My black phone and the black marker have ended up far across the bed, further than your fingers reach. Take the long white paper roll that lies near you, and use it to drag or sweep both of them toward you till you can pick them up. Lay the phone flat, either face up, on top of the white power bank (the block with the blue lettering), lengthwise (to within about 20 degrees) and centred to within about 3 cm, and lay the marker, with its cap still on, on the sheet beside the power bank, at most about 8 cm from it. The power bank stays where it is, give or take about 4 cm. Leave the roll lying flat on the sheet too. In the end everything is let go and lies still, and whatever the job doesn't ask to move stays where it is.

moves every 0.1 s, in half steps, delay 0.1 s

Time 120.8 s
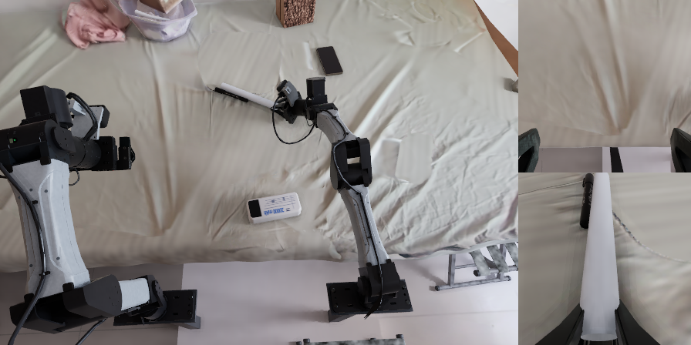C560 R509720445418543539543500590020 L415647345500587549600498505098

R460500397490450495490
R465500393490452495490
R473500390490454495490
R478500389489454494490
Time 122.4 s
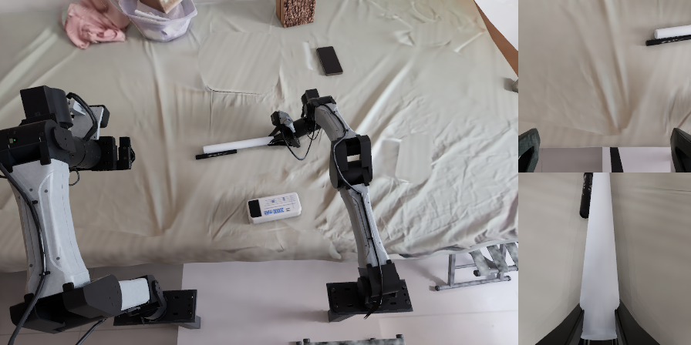C560 R505720406413546484481498598020 L415647345500587549600498505098

R515424508485508529490
R538428528486516523490
R543436531489518515490
R552448547489522512490
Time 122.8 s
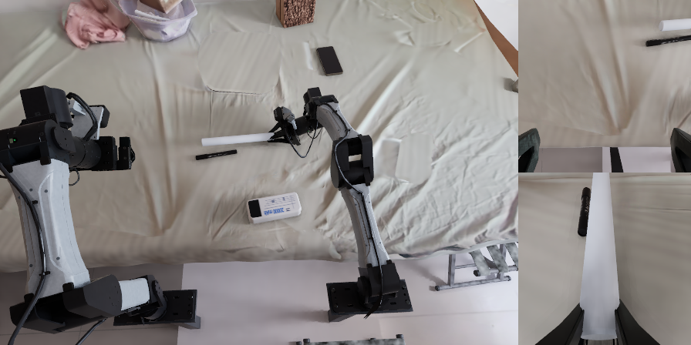C560 R506715408408538486485499599020 L415647345500587549600498505098

R547454557491526511490
R539452559492524509490
R540456564492526509490 L507508508500506500460
R544456568494528508490 L514518517498512501460
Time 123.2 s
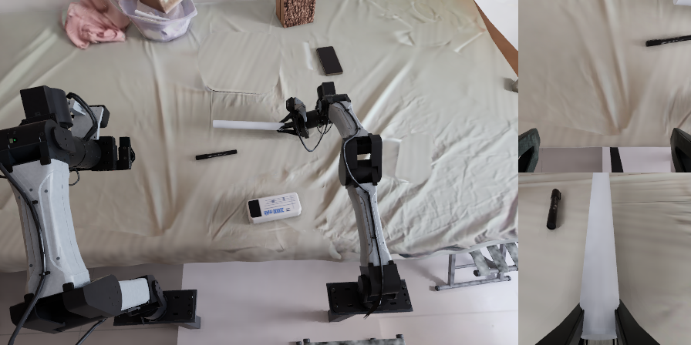C560 R514713417407536498498500600020 L415648345500587549600498505089

R545464567494528508490 L520522520498516501469
R552470569494530505490 L532534533497526503489
R558476569493532504490 L537542545497534503494
R557482565494532502490 L541546550497536503500
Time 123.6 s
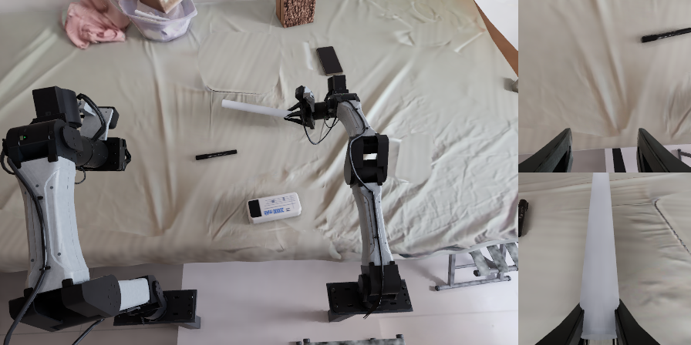C560 R521710428406533512513500599020 L418652348503588547600499497049

R562488565493534501490 L543546553498540501500
R566494567493536501490 L546544553500542503500
R564494564493536501490 L545540551501540502500
R568498563493538501490 L547546554500542503500
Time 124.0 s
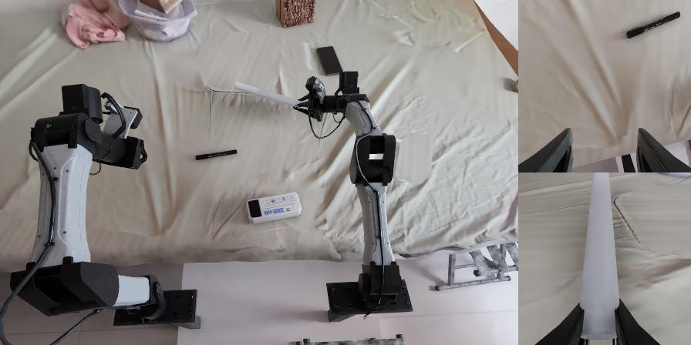C560 R530708439409532527529500596020 L424660355509590542598500479049

R574504563493540501490 L550550554498544501500
R566510554492536499490 L546544550500540500500
R570516553492538499490 L549546550500542500500
R573522553492540499490 L552548550501544502500
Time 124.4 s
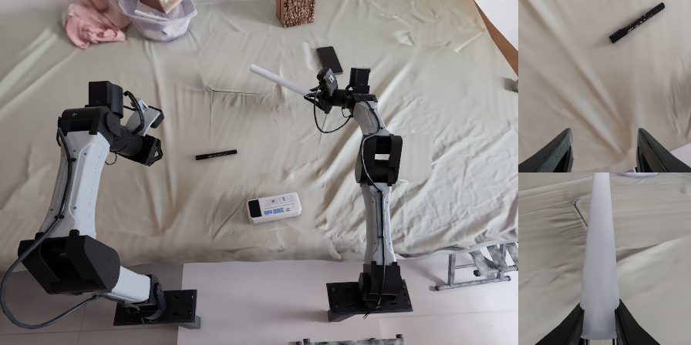C560 R540706448416532543545500589020 L431668362515591538592501460049

R565524547492536499490 L551544546501542502500
R572528546492540499490 L552548547500542503500
R575532546489542499490 L552548550500544503500
R568530541490538498490 L547540544501540502500
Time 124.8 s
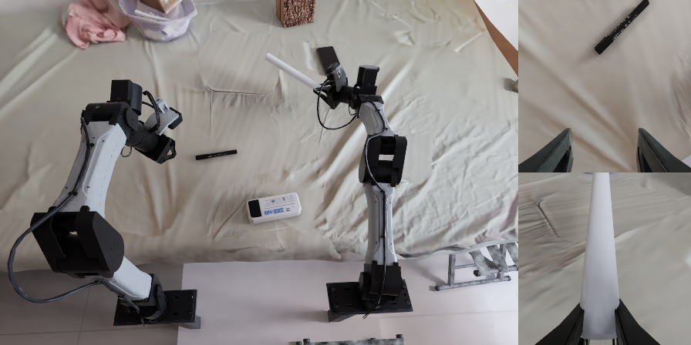C560 R549706455425533557560500580020 L437676369520593532582502443049

R573530537490540498490 L549538550503542500500
R577530539490542498490 L550534554504544502500
R569524533493538498490 L549528553506540500500
R573526532493540498490 L553536552503544500500
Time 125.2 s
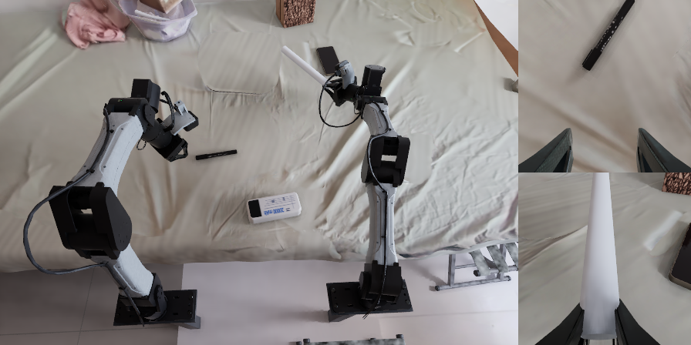C560 R558707460436535568573501568020 L443685376523594526570503428049

R577526531492542497490 L553540549501546502500
R571530526490538498490 L549534544503540500500
R574534523490540498490 L551540543501542502500
R576532524490544498490 L552544542500544500500
